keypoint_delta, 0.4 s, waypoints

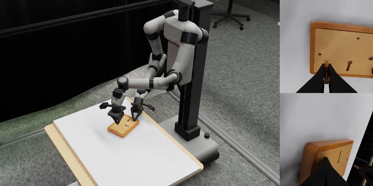R -33 1263 1558, -21 60 -77, -16 -80 -58, 0. L -130 1220 1481, 0 100 1, 48 -1 88, 6. Camera 1292, 0 56 83, 100 0 0

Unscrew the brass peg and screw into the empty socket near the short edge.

R502512507500507507500509505 L501498493495500493501500503
